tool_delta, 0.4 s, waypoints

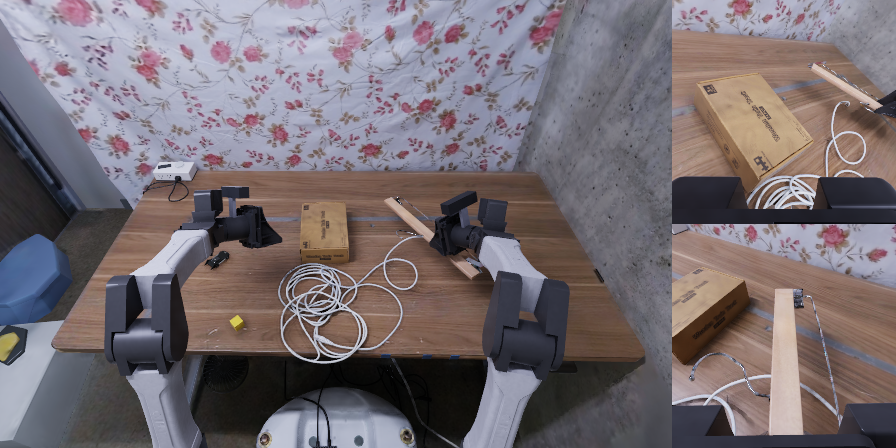R 260 723 631, -46 51 72, 85 1 53, 26. L -166 678 608, 73 42 54, 68 -44 -58, 14. Camera 837, -1 71 70, 100 2 0

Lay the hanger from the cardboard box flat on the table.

R507572508472504513474 L502458519513506472497
